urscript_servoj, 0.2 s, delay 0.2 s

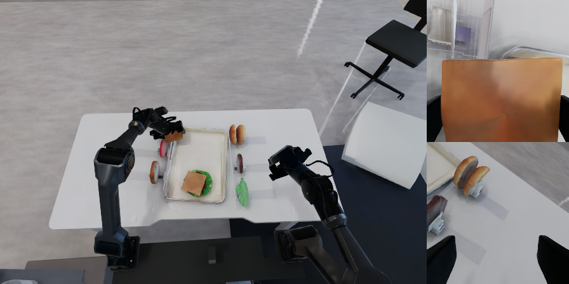R joints 9 47 -35 1 30 -29, 257 -261 230, 78 16 -61, 44 -82 36, 69. L joints -11 128 -98 -25 48 -1, 486 147 48, 24 -35 -90, 4 -93 37, 93. Camera -128 -2 959, 53 -3 -85, -4 -100 1
servoj([0.1574, 0.8144, -0.6030, 0.0254, 0.5255, -0.5147]) # right
rq_move(78) # right
servoj([-0.1960, 2.2318, -1.7027, -0.4277, 0.8385, -0.0206]) # left
rq_move(17) # left

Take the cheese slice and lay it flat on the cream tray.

servoj([0.3330, 1.0415, -0.7323, -0.0879, 0.4572, -0.7785]) # right
rq_move(86) # right
servoj([-0.2135, 2.1544, -1.8107, -0.4083, 1.0124, -0.1701]) # left
rq_move(75) # left
